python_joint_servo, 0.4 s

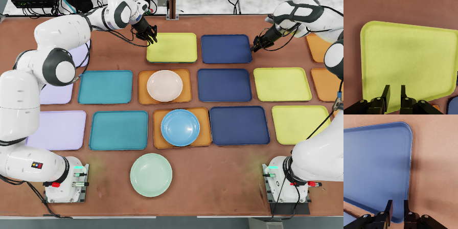R joints -12 43 11 -92 23 129 -24, 684 -464 56, -1 43 -90, 8 -90 -43, 22. L joints -12 57 -21 -64 -7 128 -19, 710 119 102, 0 -43 -90, 2 -90 43, 21. Camera -102 10 1043, 36 1 -93, 0 -100 -1
right.servo_j([-0.201, 0.744, 0.185, -1.603, 0.410, 2.252, -0.413])
right.gripper.move(0.022)
left.servo_j([-0.204, 0.994, -0.369, -1.120, -0.125, 2.233, -0.330])
left.gripper.move(0.021)

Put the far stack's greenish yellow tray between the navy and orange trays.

right.servo_j([0.072, 0.613, 0.192, -1.815, 0.138, 2.514, -0.443])
left.servo_j([-0.207, 1.004, -0.369, -1.108, -0.124, 2.235, -0.328])
left.gripper.move(0.022)
